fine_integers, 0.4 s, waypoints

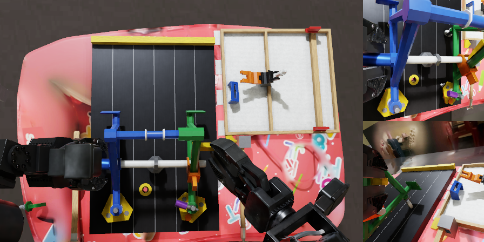R 344 -115 147, 68 51 -52, -59 -3 -80, 12. L 325 102 87, -1 -49 -87, -100 1 0, 21. Camera 301 7 858, 14 -8 -99, -1 -100 8
34420,-11524,14744,-17207,12673,-3470,1167,32519,10162,8675,19264,-19352,5028,2126

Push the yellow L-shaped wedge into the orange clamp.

34008,-11430,14266,-17183,12604,-3544,0,32539,10177,8684,19264,-19352,5046,368
